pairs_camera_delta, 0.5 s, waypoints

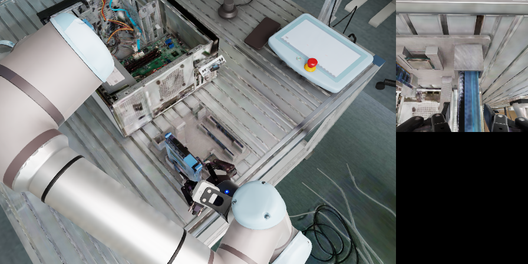R -16 92 718, -60 -38 71, -74 60 -30, 51. Camera 770, -2 -46 -89

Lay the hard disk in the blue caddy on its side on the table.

position x=-5 y=+0 z=+13 rotation rx=+1.7 ry=-1.3 rz=+0.6 grip=-41
